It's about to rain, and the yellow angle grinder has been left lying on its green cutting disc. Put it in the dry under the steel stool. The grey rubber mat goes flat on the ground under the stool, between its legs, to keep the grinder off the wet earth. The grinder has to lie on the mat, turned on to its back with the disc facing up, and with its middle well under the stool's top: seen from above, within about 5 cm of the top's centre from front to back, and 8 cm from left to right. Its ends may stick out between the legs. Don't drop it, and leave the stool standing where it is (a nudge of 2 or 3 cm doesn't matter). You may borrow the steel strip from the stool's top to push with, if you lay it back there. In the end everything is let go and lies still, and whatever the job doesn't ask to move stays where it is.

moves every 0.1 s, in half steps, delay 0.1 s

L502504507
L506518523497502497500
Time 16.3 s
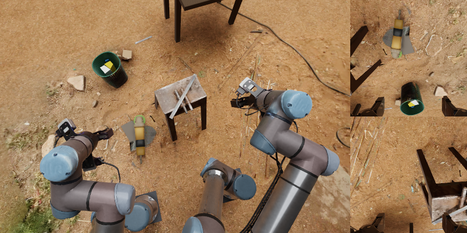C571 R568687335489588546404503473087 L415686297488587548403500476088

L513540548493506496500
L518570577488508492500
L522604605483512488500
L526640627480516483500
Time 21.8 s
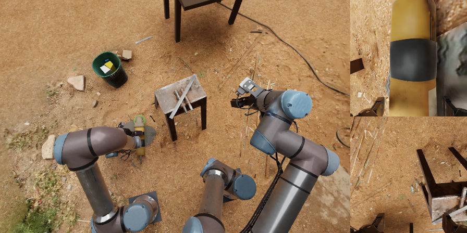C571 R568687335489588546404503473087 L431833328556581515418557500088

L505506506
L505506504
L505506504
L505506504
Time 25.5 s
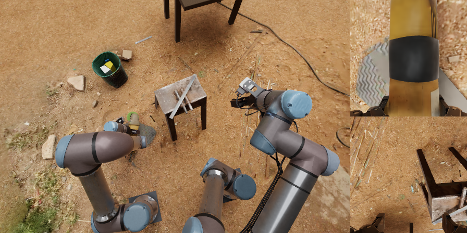C571 R568687335489588546404503473087 L418828331518597515402516514073

L454486515506506523490
L453486517506506523490
L452486519506506523490
L452486519506506523490
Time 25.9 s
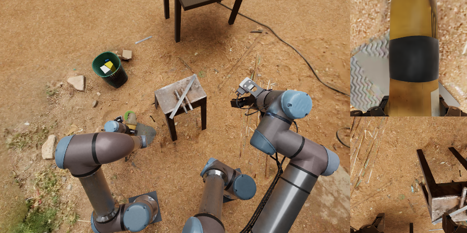C571 R568687335489588546404503473087 L412827332509598516402506517073

L450486518506508523490
L459488517505506518490
L459488517505506518490
L459490517505506518490
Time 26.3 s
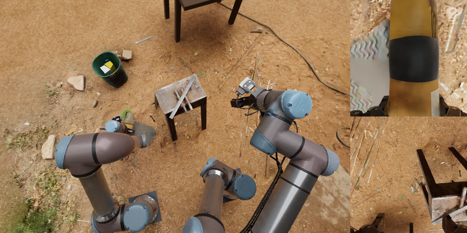C571 R568687335489588546404503473087 L407827333501598517402498520073

L457490518504506520490
L452492519506506523490
L450494518506506523490
L457494516504506520490
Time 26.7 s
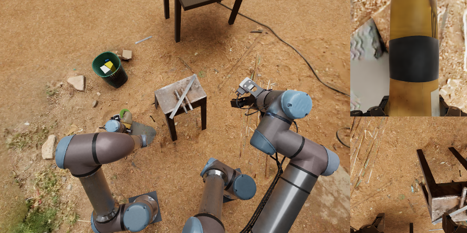C571 R568687335489588546404503473087 L402826335493598519403489523073

L457494516505506518490
L457494516504506520490
L455496516504506520490
L451496516506506523490
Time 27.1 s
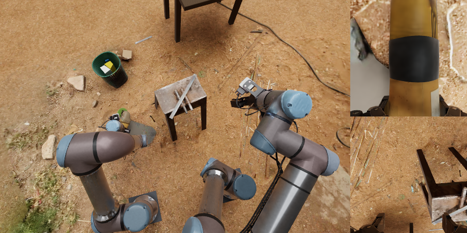C571 R568687335489588546404503473087 L397826336486597520405481525073

L451496516506506523490
L460496515505504518490
L460498515504504520490
L457498516504506520490
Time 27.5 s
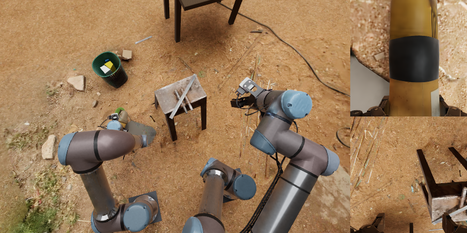C571 R568687335489588546404503473087 L391826337478595522408472527073

L455500518506506523490
L453500517505508525490
L455500518506506523490
L455502516505506525490
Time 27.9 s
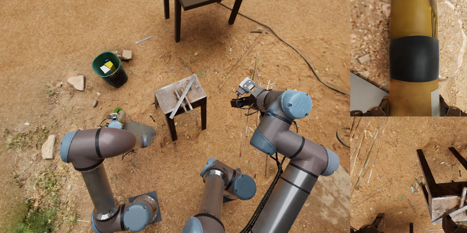C571 R568687335489588546404503473087 L386827339470592524411464529073

L455502516505506525490
L458502514505506525490
L460502515505506525490
L464502514506506523490
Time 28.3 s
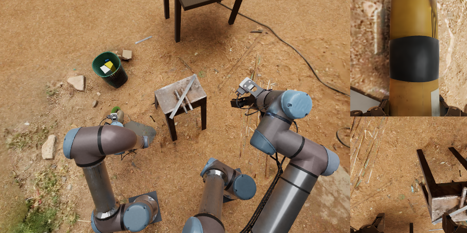C571 R568687335489588546404503473087 L381828340462588527416455531073

L471500512505506518490
L474502511505506518490
L476502509505506518490
L478504510505506518490
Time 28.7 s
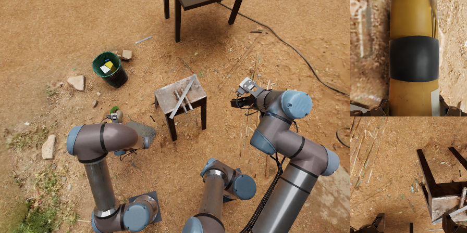C571 R568687335489588546404503473087 L377829341455585529421448532073

L480504511505504518490
L480504511504504516490
L483502509504504516490
L483502509504504514490
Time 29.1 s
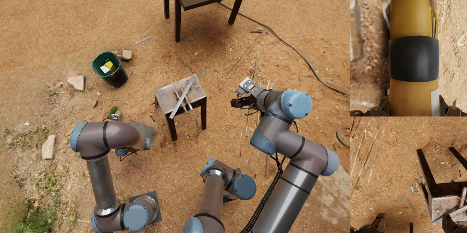C571 R568687335489588546404503473087 L375830342450581531426442533073

L485500508505504512490
L489500507505502512490
L491502508503502511490
L494502506503502511490
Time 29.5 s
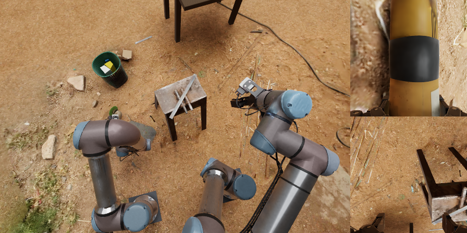C571 R568687335489588546404503473087 L373831342447578532429438534073

L494502506503502511490
L494502506503502509490
L494502505503502509490
L494502505503502509490
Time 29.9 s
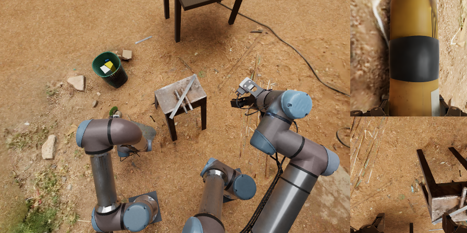C571 R568687335489588546404503473087 L373832342444576533432435534073

L494500505503502509490
L494500505503502509490
L494500506503502509490
L496502507503502509490
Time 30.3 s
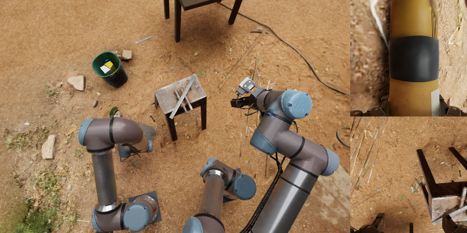C571 R568687335489588546404503473087 L372833342442574534435432534073

L496502507503502509490
L496502505503502509490
L496500505502502507490
L496498505503502505515
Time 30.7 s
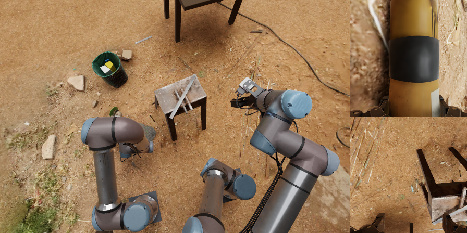C571 R568687335489588546404503473087 L372833343439571535438430535073

L497496503501502502515
L497496503501500502515
L499494504501500502515
L499494504502500501515
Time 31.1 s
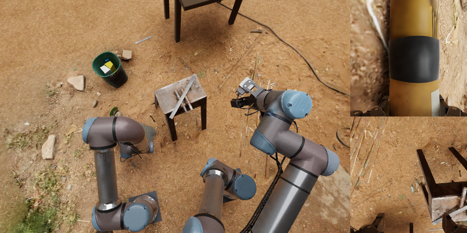C571 R568687335489588546404503473087 L372833343439570536439429535086

hold
hold
hold
hold
hold
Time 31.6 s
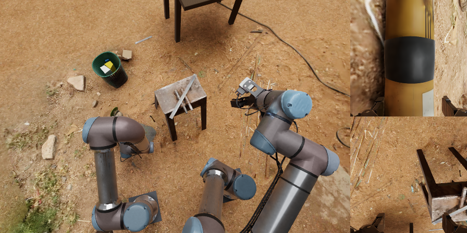C571 R568687335489588546404503473087 L372833343439570536439429535088

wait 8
L506494494
L514484490
L521476487498500499500
L527468487
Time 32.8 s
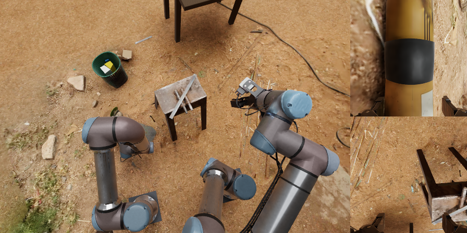C571 R568687335489588546404503473087 L372832342439570536439429535088

L529466486499500498500
L532466485
L534466483497500495500
L529472486
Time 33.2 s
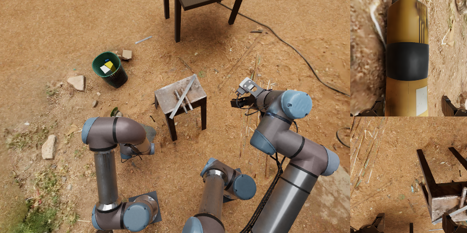C571 R568687335489588546404503473087 L375828341439571536438429535088

L521476492491500483500
L513480498482500469500
L504484501476500457500
L497486503472500449500
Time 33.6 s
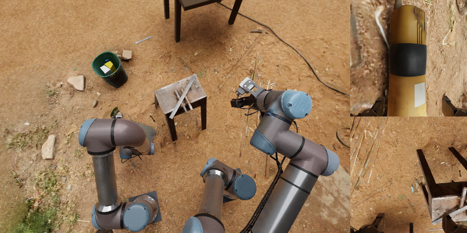C571 R568687335489588546404503473087 L378825340445577532433436538088

L494486505470500447500
L494486506469500444500
L494484506469498444500
L494484506468498442500
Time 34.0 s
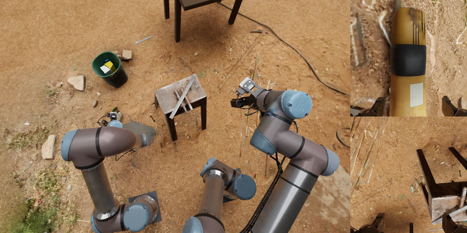C571 R568687335489588546404503473087 L377824340463591521421458544088

L493484508468498442500
L491484508468498442500
L491490508468498442500
L491496508470498443500
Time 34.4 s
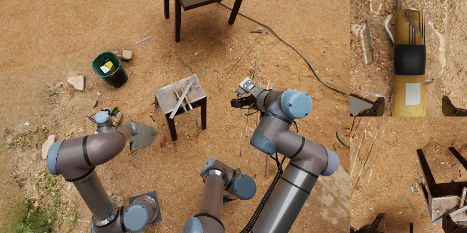C571 R568687335489588546404503473087 L375822341486599507413484548088

L494498506476500455500
L494504505477500458500
L494506505479500460500
L494508505480500464500
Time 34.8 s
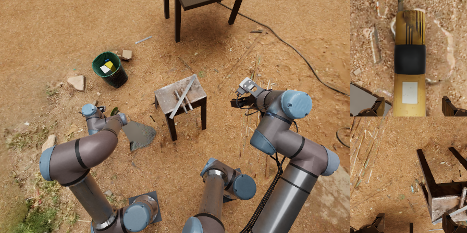C571 R568687335489588546404503473087 L374822342505600497412506548088

L496510505481500465500
L496510505481498467500
L496510505483498468500
L496508505484498470500
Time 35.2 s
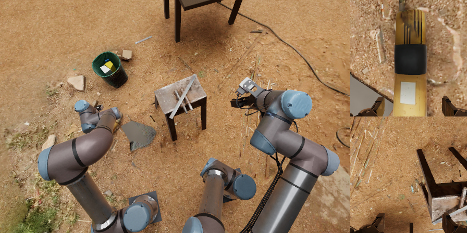C571 R568687335489588546404503473087 L373823342519597489414522546088

L496508505485500473500
L496508505487500475500
L497508503488500478500
L499508504487500479500
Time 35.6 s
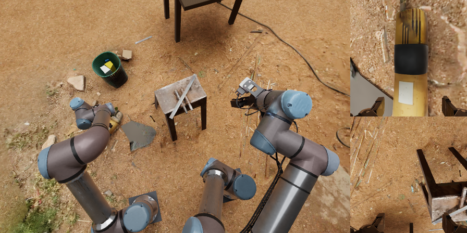C571 R568687335489588546404503473087 L373823343530594483417534544088

L499508504489500480500
L499506504489500480500
L499506504489500480500
L499506504489500480500
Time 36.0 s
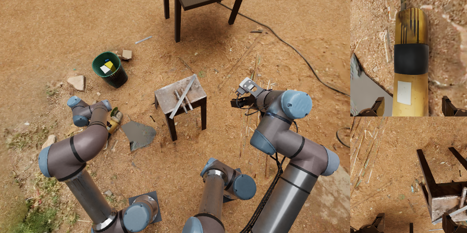C571 R568687335489588546404503473087 L372824343537590479420543542088

L499506504489500480500
L499508504489500480500
L499508504489500480500
L499508504489500480500
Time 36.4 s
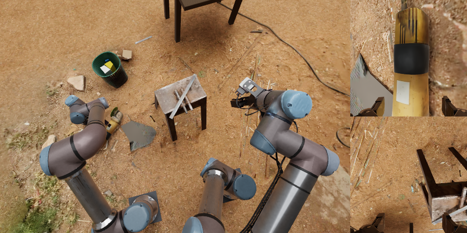C571 R568687335489588546404503473087 L372824343545586475424551540088

L499506502492500485500
L499504502495500490500
L501504502498500493500
L502504501
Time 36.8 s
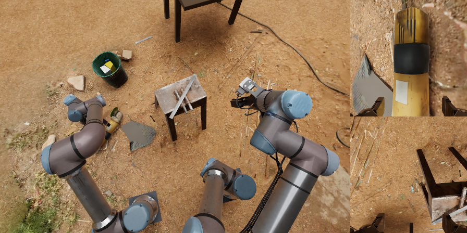C571 R568687335489588546404503473087 L371825344549583472427556538088

L502504501
hold
hold
hold
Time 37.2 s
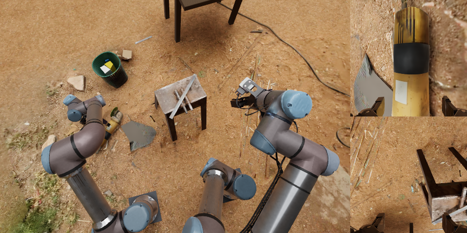C571 R568687335489588546404503473087 L371825344550582472428557538088

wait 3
L505508497
L510514495
L515520492499500502500
L517524491
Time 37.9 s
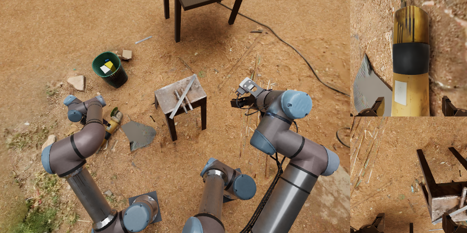C571 R568687335489588546404503473087 L372826343550582473427557538088

L519524491
L517524493501502502500
L514520494
L514518494
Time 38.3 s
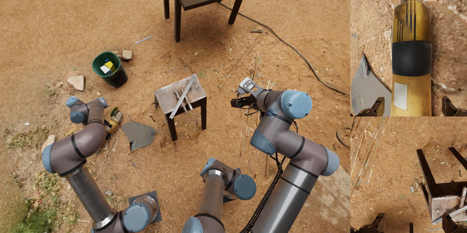C571 R568687335489588546404503473087 L374829342550582473427557538088

L514516496
L512514495
L512514495
L509512497
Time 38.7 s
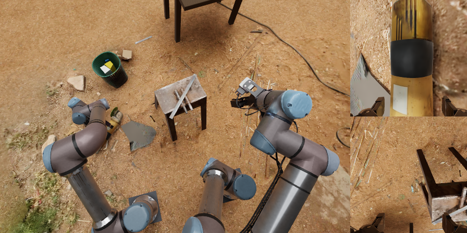C571 R568687335489588546404503473087 L375831342549583473427556539088

L509512497
L509512497
L509512497499500502500
L509510497
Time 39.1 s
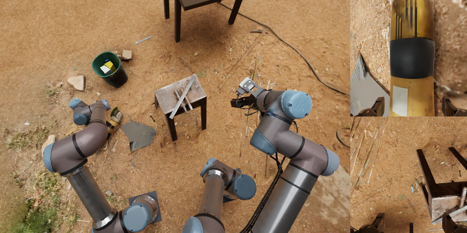C571 R568687335489588546404503473087 L376833341549583473427556539088

L507510496
L507508498
L507506498
L507506498
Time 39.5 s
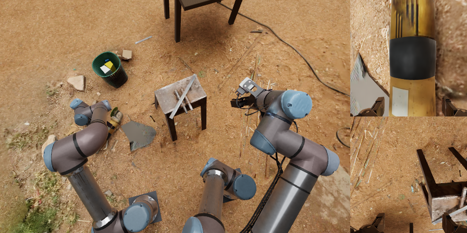C571 R568687335489588546404503473087 L377834341548583473427556539088

L507506498
L505506497
L505506497
L505508497
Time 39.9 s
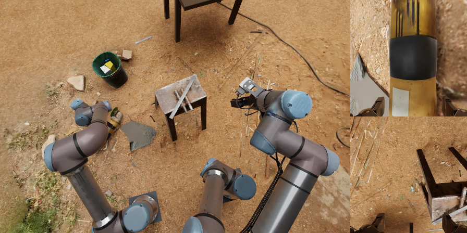C571 R568687335489588546404503473087 L377834341548583473427555539088

L507508498
L507508498
L507506498
L504504499500502500460
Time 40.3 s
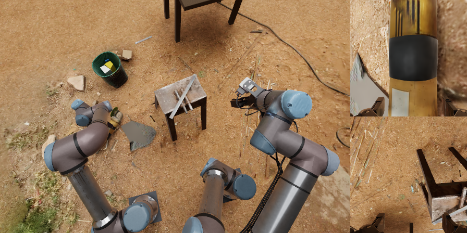C571 R568687335489588546404503473087 L378835340548583473426555539088

L504502499500502500460
L502502501500502500460
hold
L502502501500500500460
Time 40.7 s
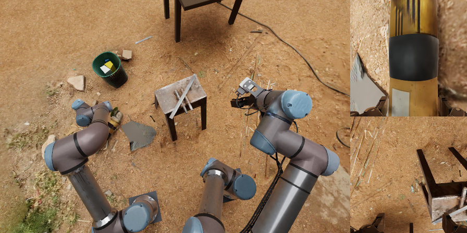C571 R568687335489588546404503473087 L378835340548583473427555540072

L502500499500500500460
L502500499500500500460
L502500499500500500460
hold
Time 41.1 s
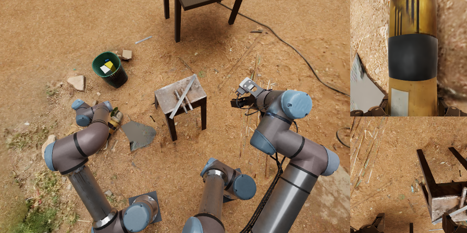C571 R568687335489588546404503473087 L378835340548584473427555540072

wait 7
L501492504509502513490
L498484508518506524490
L497478518527510535490
L494472527535512542490
L490470539538512545490
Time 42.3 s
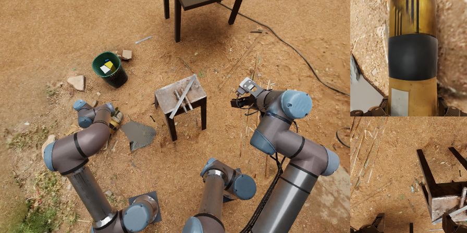C571 R568687335489588546404503473087 L378835341538590477423544546072

L490468547538512545490
L491474541532508537490
L490476545531508535490
L492478548529508534490
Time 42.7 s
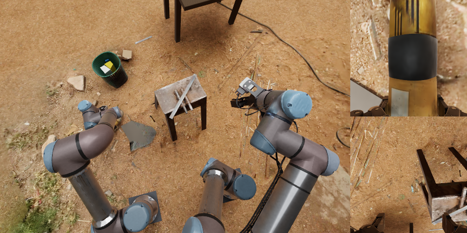C571 R568687335489588546404503473087 L377833345521597490420523555072

L492480546528508532490
L491482550527508534490
L490482551527508534490
L490484551528508532490
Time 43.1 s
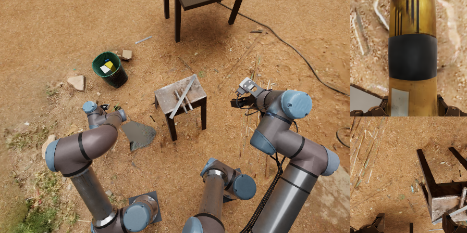C571 R568687335489588546404503473087 L377832350508600500420506559072

L492484554528508532490
L491486556529508534490
L492488554528508532490
L492490552528508532490
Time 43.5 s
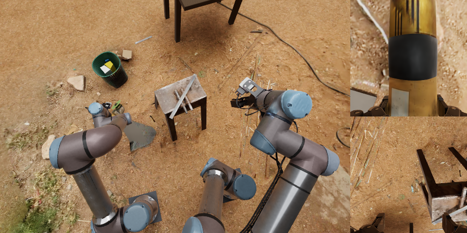C571 R568687335489588546404503473087 L376831356494599511422489562072

L494496548526508531490
L493496544525508529490
L494496540521506525490
L493498536521506525490
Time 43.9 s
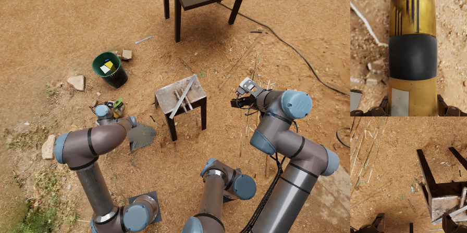C571 R568687335489588546404503473087 L375831361483596521427473563072

L494498534520506523490
L494498532520506523490
L495498530519506520490
L496498526517504520490
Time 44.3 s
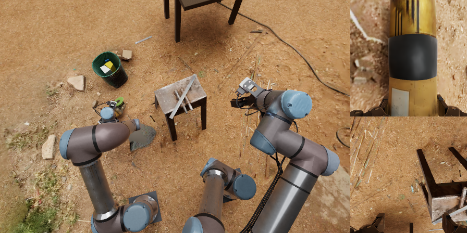C571 R568687335489588546404503473087 L375832365475592529432462562072

L495498524516504517490
L495500522516504517490
L496500520516504517490
L497500518516504517490
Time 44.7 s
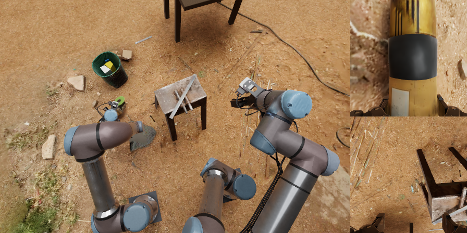C571 R568687335489588546404503473087 L374832367469588534436453561072

L497500516514504515490
L495498515512504514490
L496498513513504512490
L496496511510502509490
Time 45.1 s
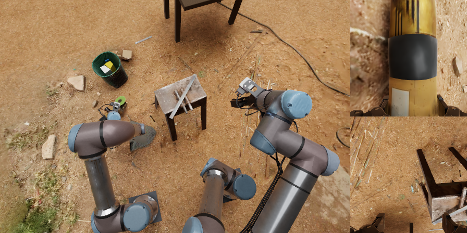C571 R568687335489588546404503473087 L374833368464585539440447560072

L497496510510502509490
L497496510508502509490
L497498510510502509490
L497498510510502509490
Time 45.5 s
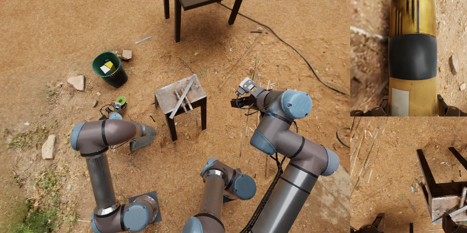C571 R568687335489588546404503473087 L374834369461582542443443559072

L497500510509502511490
L498500508509502511490
L498500508509502511490
L496500507511502512490
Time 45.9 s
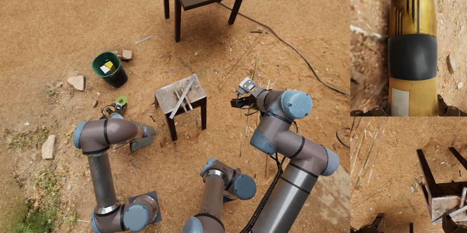C571 R568687335489588546404503473087 L374835370458579545446439558072

L496500507512502510490
L496498507510502509490
L498496508508502507516
L498494508507500504516
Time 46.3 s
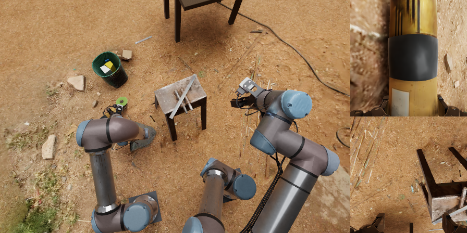C571 R568687335489588546404503473087 L374835370456576548449435556072

L498494506505500504516
L498492506504500501516
L498492506504500501516
hold
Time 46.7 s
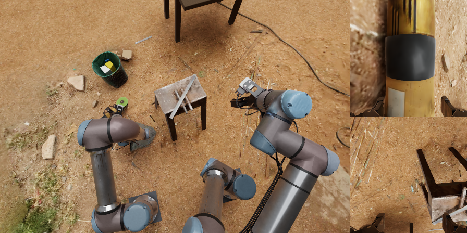C571 R568687335489588546404503473087 L374835370455574550450433555088

hold
hold
hold
hold
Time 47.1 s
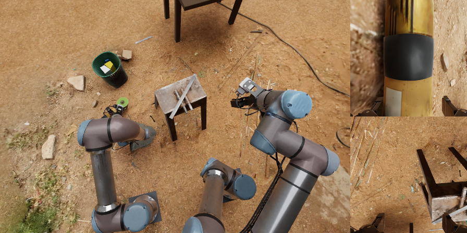C571 R568687335489588546404503473087 L374834371455574550450433555088

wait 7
L504492493
L510484488
L516474482
L519466479
L524462478
L524460476
